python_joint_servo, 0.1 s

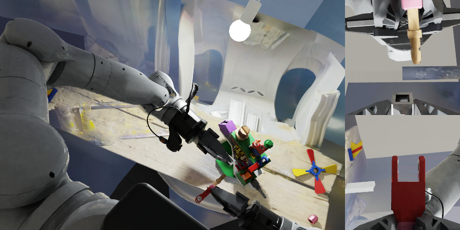R joints -89 -33 35 -101 -80 -39 -44, 189 -15 262, -4 100 -2, 9 2 100, 13. L joints 38 -40 16 -84 67 -32 56, 265 -1 269, -14 -99 0, 1 0 -100, 15. Camera 78 26 972, 27 19 -94, 59 -81 0
right.servo_j([-1.546, -0.575, 0.606, -1.756, -1.395, -0.684, -0.767])
right.gripper.move(0.013)
left.servo_j([0.669, -0.698, 0.277, -1.464, 1.176, -0.555, 0.981])
left.gripper.move(0.015)

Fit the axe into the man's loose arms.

right.servo_j([-1.468, -0.633, 0.585, -1.702, -1.548, -0.700, -0.876])
right.gripper.move(0.000)
left.servo_j([0.673, -0.683, 0.281, -1.486, 1.179, -0.548, 0.973])
left.gripper.move(0.000)
